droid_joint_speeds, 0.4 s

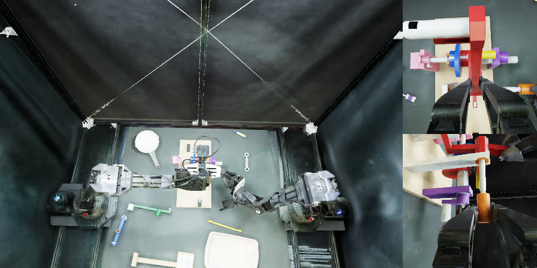R joints 5 10 60 -126 71 80, 134 -102 133, 69 71 -12, 16 1 99, 16. L joints 3 27 -17 38 81 -94, 150 -7 168, 60 0 -80, 0 -100 0, 8. Camera -218 11 1249, 43 -1 -90, 2 -100 2

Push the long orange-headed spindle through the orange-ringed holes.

[0.00, 0.00, 0.00, 0.00, 0.00, 0.00, 1.00, 0.00, 0.00, 0.00, 0.00, 0.00, 0.00, 1.00]
